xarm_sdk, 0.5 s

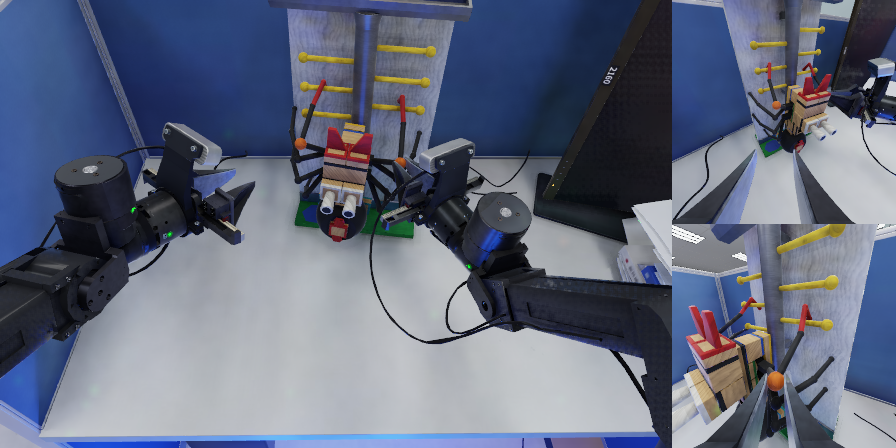R 503 -119 240, 87 48 8, 48 -87 -5, 18. L 435 112 280, 74 -64 -21, -66 -75 0, 36. Camera -2 2 703, 65 -3 -76, -3 -100 1
right.set_servo_cartesian([503.2, -118.7, 239.9, -31.8, -84.5, -119.3])
right.set_gripper_position(170)
left.set_servo_cartesian([434.6, 112.4, 280.2, 179.4, -77.9, -40.7])
left.set_gripper_position(347)

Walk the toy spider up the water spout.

right.set_servo_cartesian([486.0, -112.7, 265.4, 83.2, -83.5, -243.0])
right.set_gripper_position(104)
left.set_servo_cartesian([434.5, 112.3, 279.9, 179.2, -77.8, -40.5])
left.set_gripper_position(351)
